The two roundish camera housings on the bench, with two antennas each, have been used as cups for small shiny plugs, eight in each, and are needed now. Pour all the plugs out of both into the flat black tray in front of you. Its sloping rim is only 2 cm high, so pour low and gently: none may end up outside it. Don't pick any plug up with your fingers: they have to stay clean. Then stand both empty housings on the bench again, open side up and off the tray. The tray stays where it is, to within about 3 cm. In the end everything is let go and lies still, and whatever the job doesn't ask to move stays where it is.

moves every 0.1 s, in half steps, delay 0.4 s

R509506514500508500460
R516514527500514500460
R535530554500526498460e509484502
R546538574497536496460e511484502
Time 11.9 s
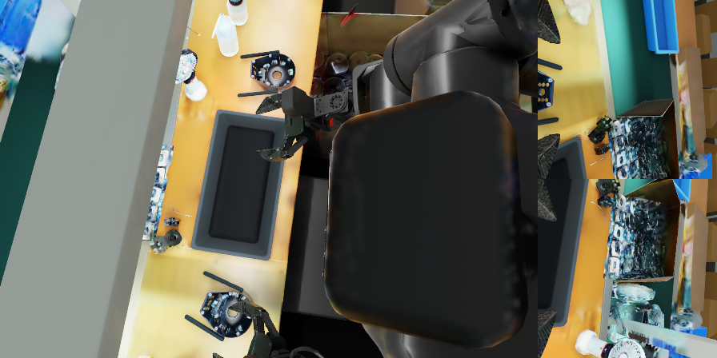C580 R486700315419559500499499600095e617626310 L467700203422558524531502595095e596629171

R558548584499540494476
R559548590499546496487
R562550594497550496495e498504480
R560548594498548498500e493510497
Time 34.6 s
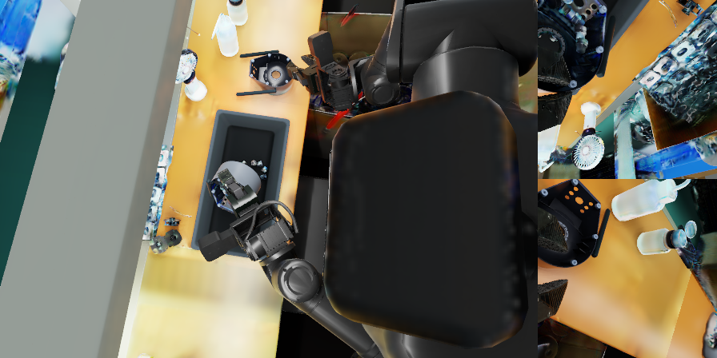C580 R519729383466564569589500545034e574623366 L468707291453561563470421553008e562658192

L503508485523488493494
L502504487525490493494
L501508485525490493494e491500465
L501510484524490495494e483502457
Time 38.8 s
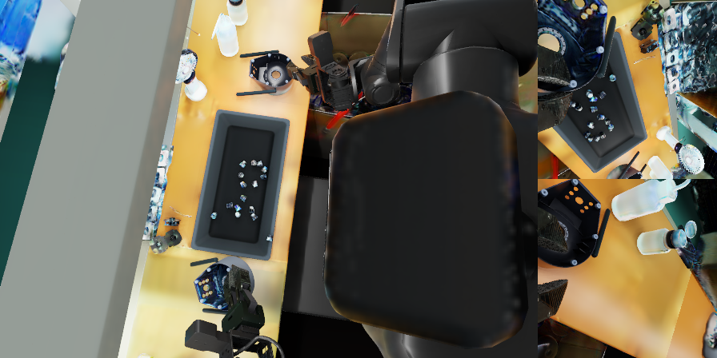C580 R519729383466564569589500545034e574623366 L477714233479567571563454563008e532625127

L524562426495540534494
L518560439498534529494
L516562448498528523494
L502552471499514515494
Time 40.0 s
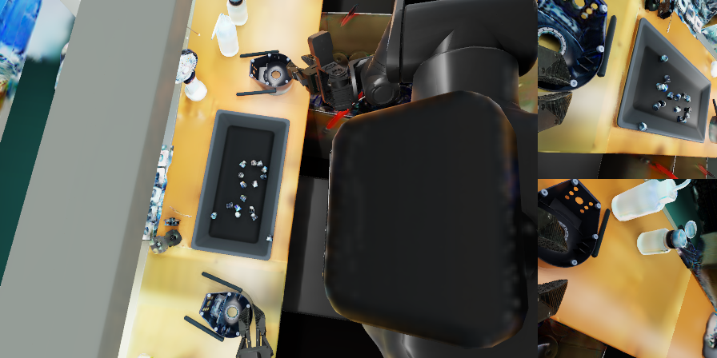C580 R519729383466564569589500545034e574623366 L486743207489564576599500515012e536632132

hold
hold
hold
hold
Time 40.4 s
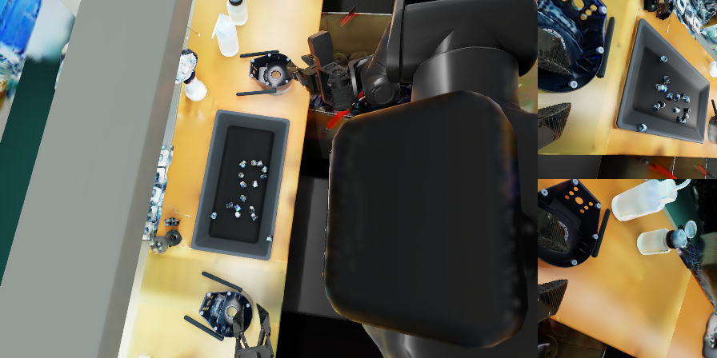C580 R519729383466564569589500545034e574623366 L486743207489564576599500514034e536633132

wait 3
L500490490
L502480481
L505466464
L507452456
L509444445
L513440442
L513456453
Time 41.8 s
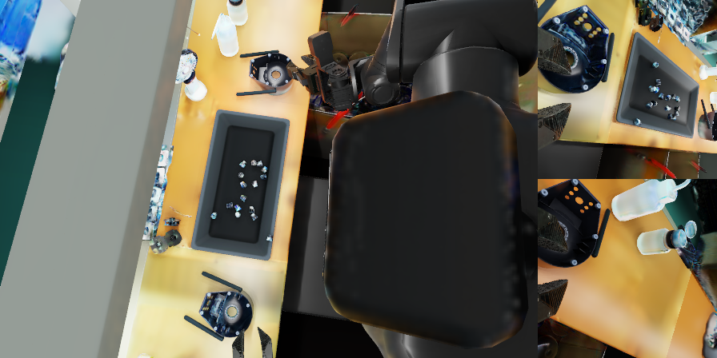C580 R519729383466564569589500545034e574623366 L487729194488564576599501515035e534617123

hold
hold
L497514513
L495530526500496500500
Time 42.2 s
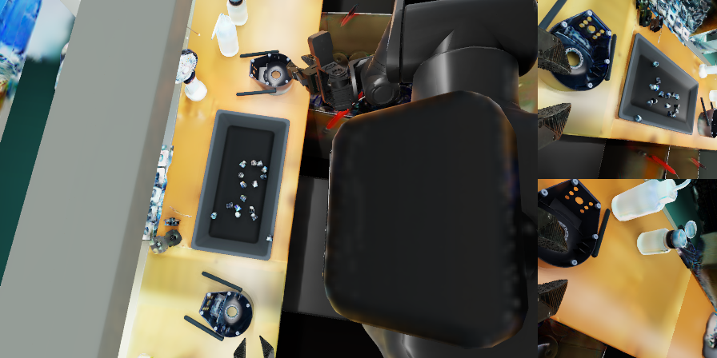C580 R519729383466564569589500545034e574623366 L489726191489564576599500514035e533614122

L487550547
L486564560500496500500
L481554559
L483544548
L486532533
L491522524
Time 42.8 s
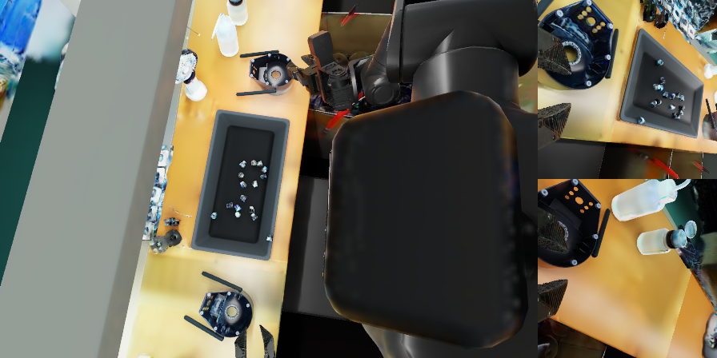C580 R519729383466564569589500545034e574623366 L488734198488565575599500516035e535621125

L494512509500500500466
L496504503500500500466
L498502498498500500476
L498500500498500500494
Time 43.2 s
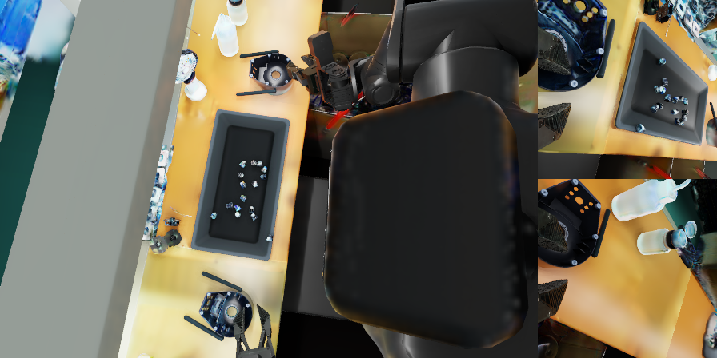C580 R519729383466564569589500545034e574623366 L486742207487564576599500517035e537632132

L500500498500500500494
L500500498500500500494
L500488500
L498474502
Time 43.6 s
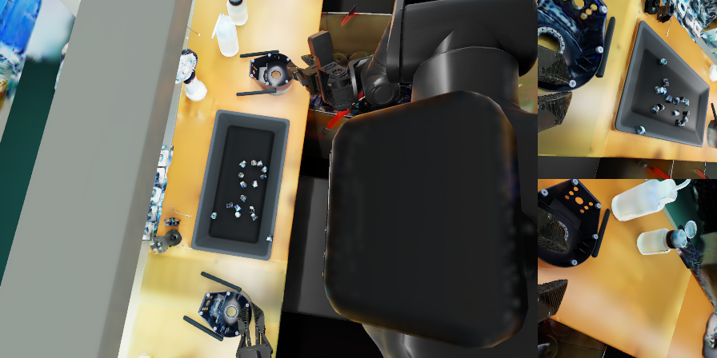C580 R519729383466564569589500545034e574623366 L486743208487564575599500517008e537633133

L500464500
L500460500
L500474500
L500490500
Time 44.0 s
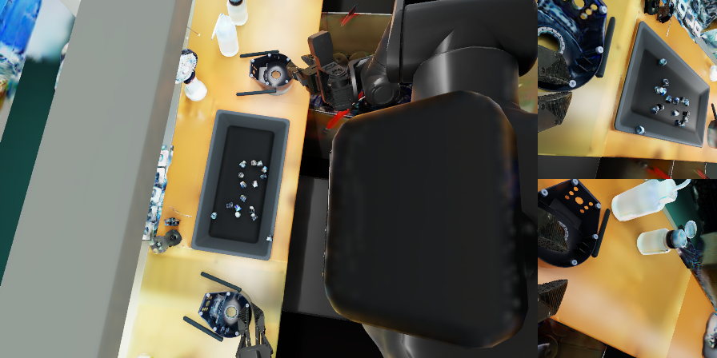C580 R519729383466564569589500545034e574623366 L486741208487565575599500517008e537631131

hold
hold
hold
L512494510
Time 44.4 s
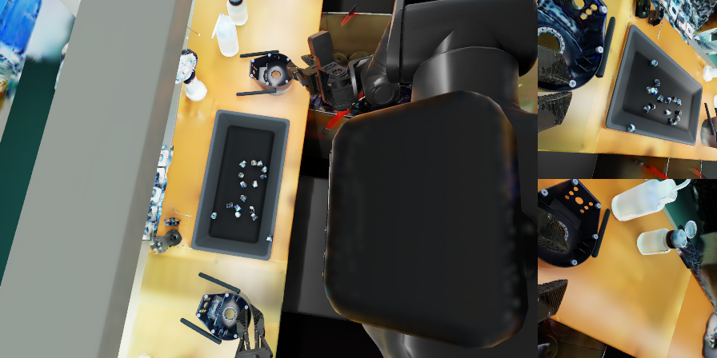C580 R519729383466564569589500545034e574623366 L486736208487565575599500517008e536626128

L526492519
L557486539
L576484552502502498494
L595478564505502495494
L599478566503502495494
L603478573503502495494
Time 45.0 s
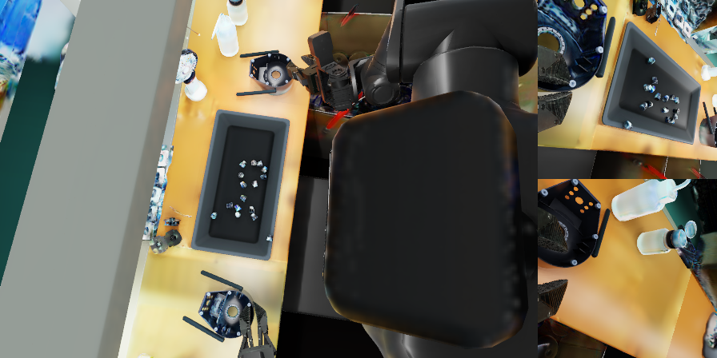C580 R519729383466564569589500545034e574623366 L490735211486565575598501518008e538625127

L597480576
L592488583
L588494590503500495494
L575496589505500495494
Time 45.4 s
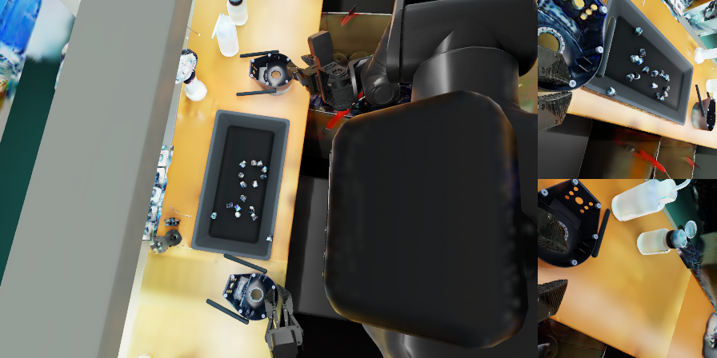C580 R519729383466564569589500545034e574623366 L508731224488564576599499517008e542624127

L565500581
L547514560e544536538
L536524546e537534540
L518532521
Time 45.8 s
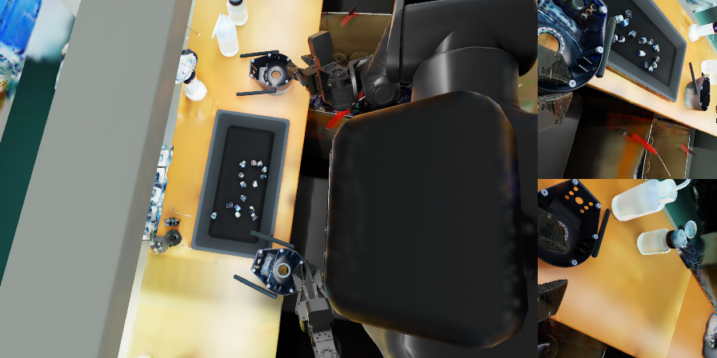C580 R519729383466564569589500545034e574623366 L523730239489564576599497517008e548627130

L509528513
L499516506
L499504504
hold
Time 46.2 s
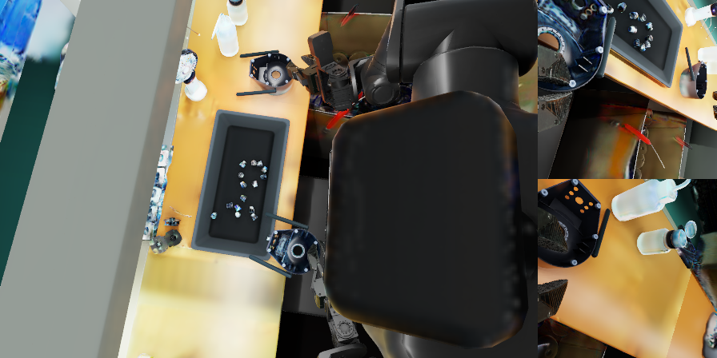C580 R519729383466564569589500545034e574623366 L533734250489563577599496517008e556635137

hold
hold
hold
hold
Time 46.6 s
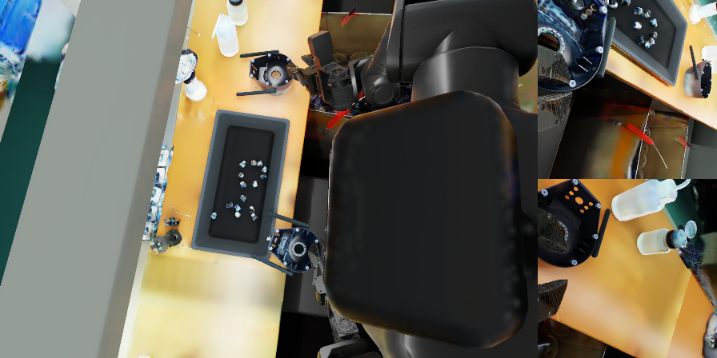C580 R519729383466564569589500545034e574623366 L533736251489563577599496517008e556637139

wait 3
L495500503
L489500504502500498494
L483500506
L476500505
L475500505
L475500507
L475498507
L477498507
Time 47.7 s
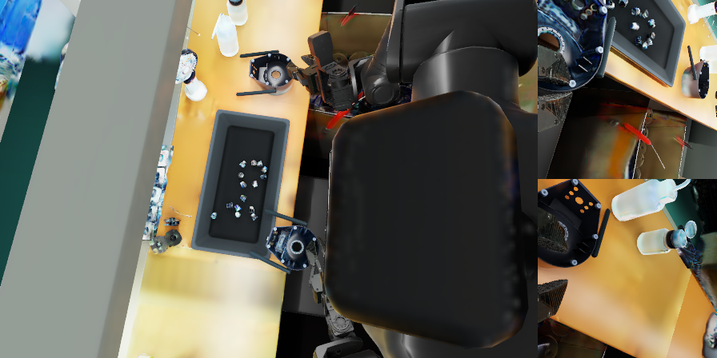C580 R519729383466564569589500545034e574623366 L530736252490562578599495516008e556638139

L479498506
L481500506
L488500502
L494500499
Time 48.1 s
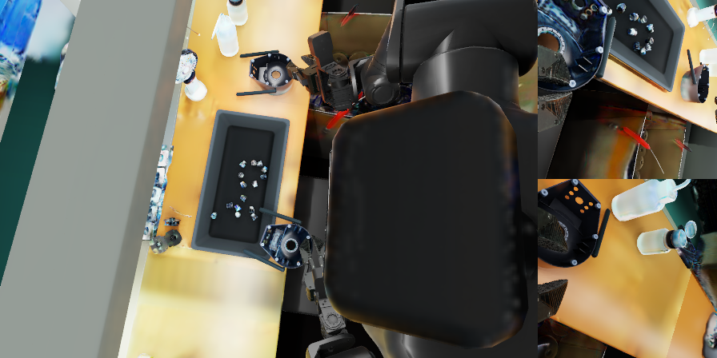C580 R519729383466564569589500545034e574623366 L527736253490562578599495516008e555639140

hold
hold
L489492488
L482482479
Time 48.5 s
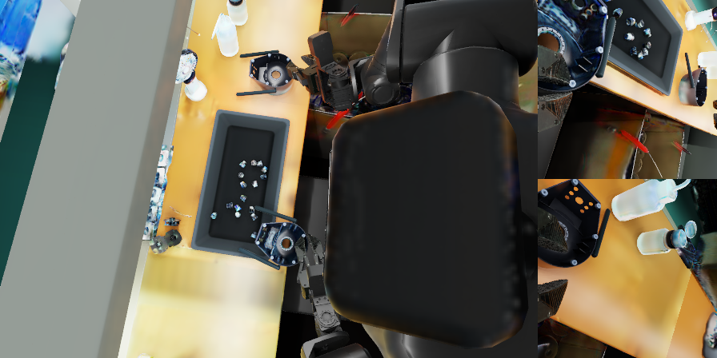C580 R519729383466564569589500545034e574623366 L524736254490562578599495516008e554639141

L465482456498500502494
L453484438
L435492419496500503494
L427498413
L424502407495500505494
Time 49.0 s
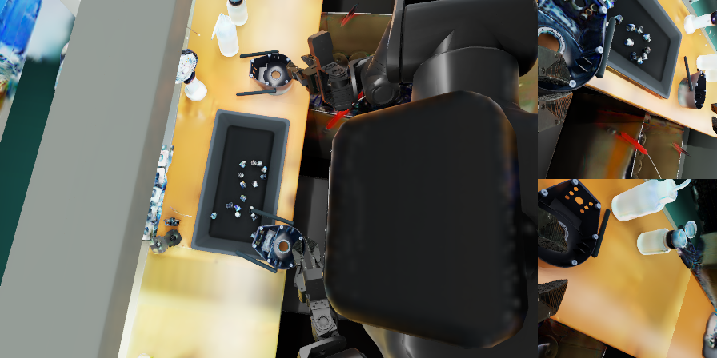C580 R519729383466564569589500545034e574623366 L521733251490562578598495517008e552637138

L421504404495500505494
L422502408
L420504406496500503494
L428510415495500505494
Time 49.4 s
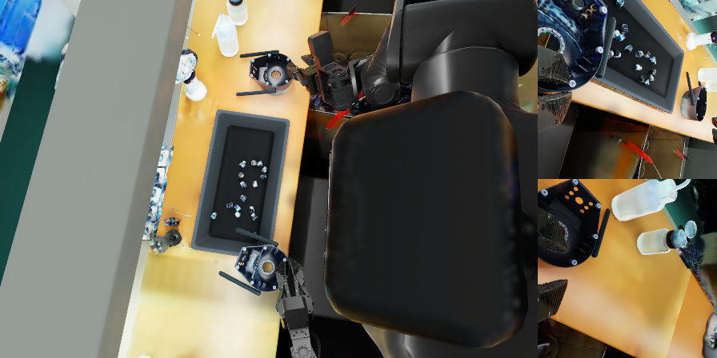C580 R519729383466564569589500545034e574623366 L509732236489563577599496517008e546631131

L433518422495498505494e493506504
L454532446e504528518
L469546468
L485542485
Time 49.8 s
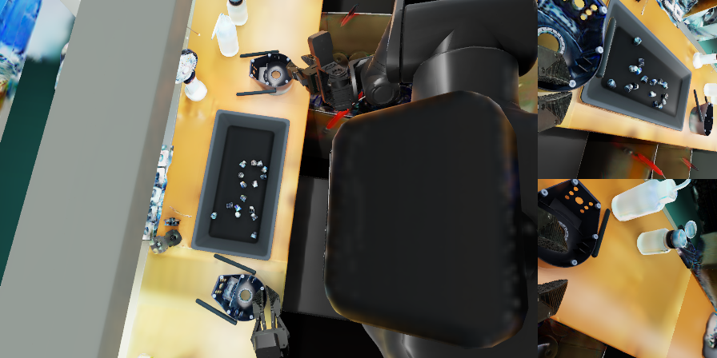C580 R519729383466564569589500545034e574623366 L492732216488564576599499516008e540627128

L488532492
L493522497
L498516498
L498506498500500500529
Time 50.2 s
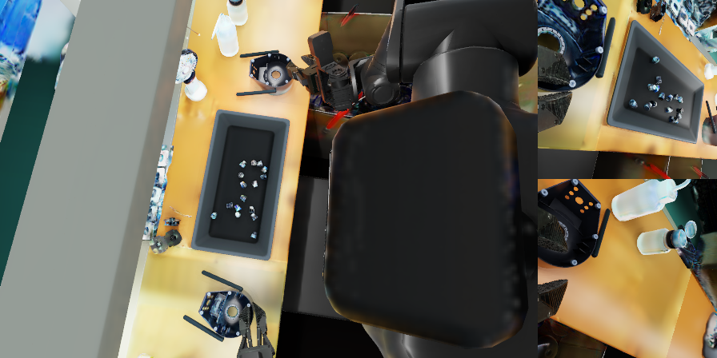C580 R519729383466564569589500545034e574623366 L486740208487565575599500517008e540631131

L498502500500500500529
L500500500500500500523
L502502500500500500509
hold
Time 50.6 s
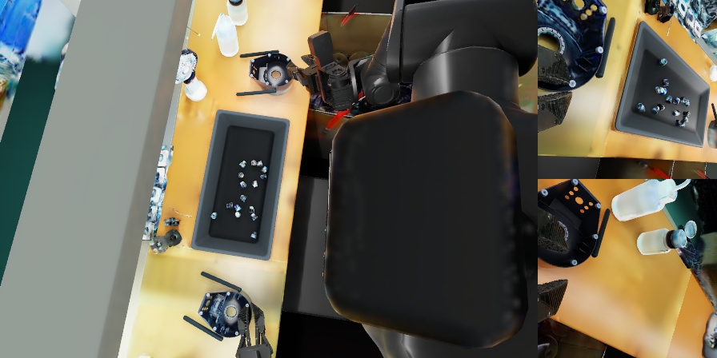C580 R519729383466564569589500545034e574623366 L485743208487564575599500517012e540634133

hold
hold
hold
hold
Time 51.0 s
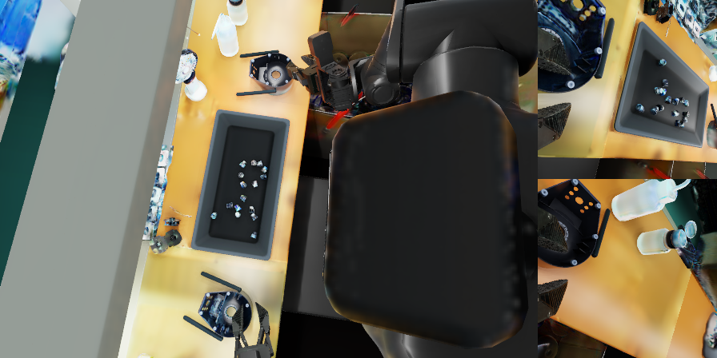C580 R519729383466564569589500545034e574623366 L485743208487564575599500517035e540634133

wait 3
L500490490
L502480481
L505462464
L507450456
L511444445
L513440442
L513454453
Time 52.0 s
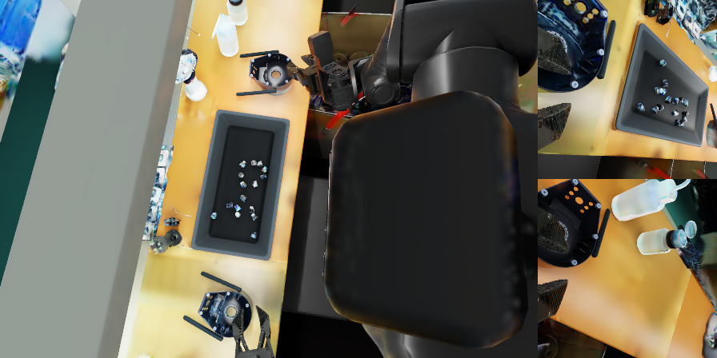C580 R519729383466564569589500545034e574623366 L486739204487564576599500517035e539629130

L512468467
L509484486
L505494495
hold
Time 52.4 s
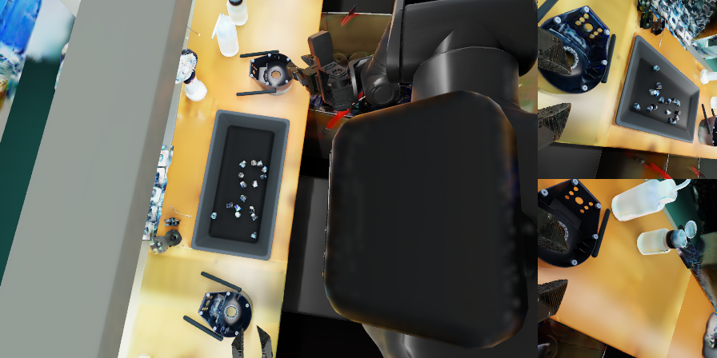C580 R519729383466564569589500545034e574623366 L487728193486564575599501517035e537617123

hold
hold
hold
hold
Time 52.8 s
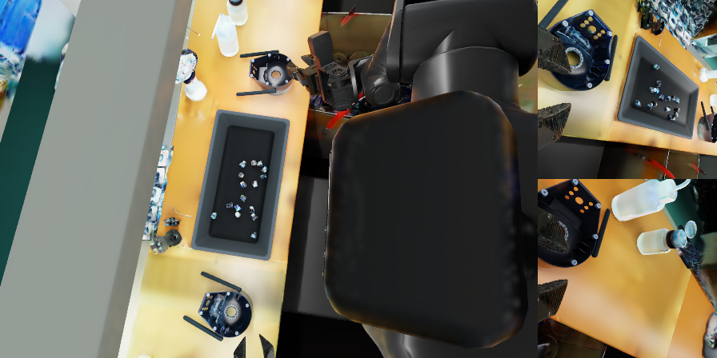C580 R519729383466564569589500545034e574623366 L488726191487565575599500517035e535613121

hold
hold
hold
hold
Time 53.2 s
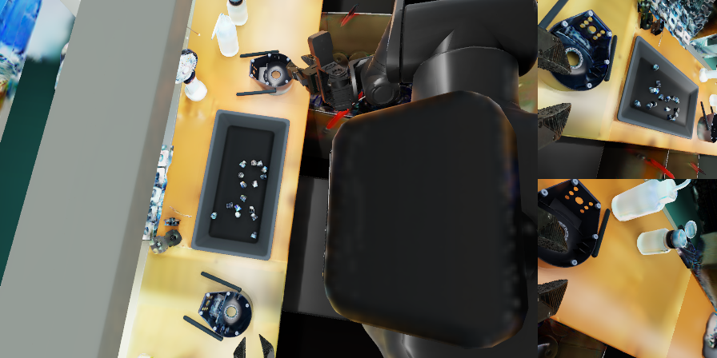C580 R519729383466564569589500545034e574623366 L488726192487564575599500517035e535613121

hold
hold
hold
hold
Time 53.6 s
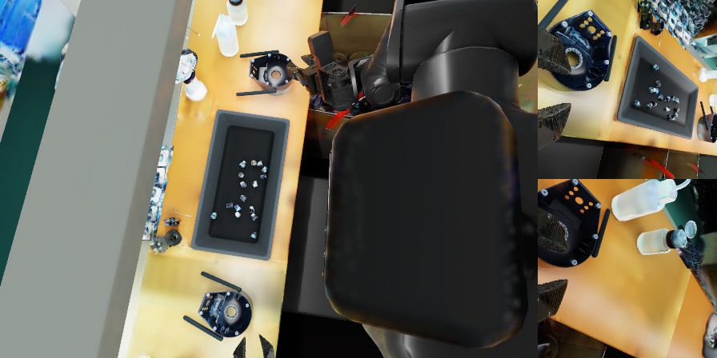C580 R519729383466564569589500545034e574623366 L488726192487564575599500517035e535613121

hold
hold
hold
hold
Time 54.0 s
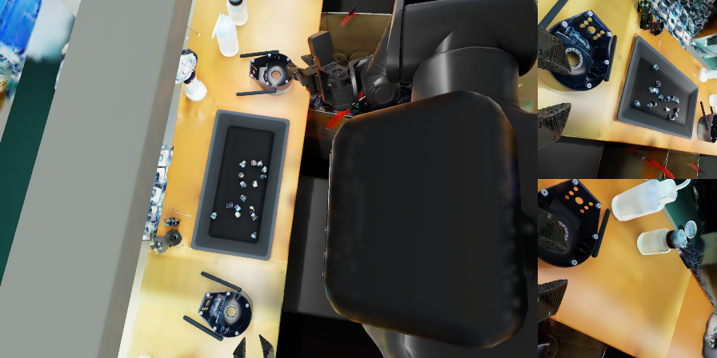C580 R519729383466564569589500545034e574623366 L488726192487564575599500517035e535613121

done
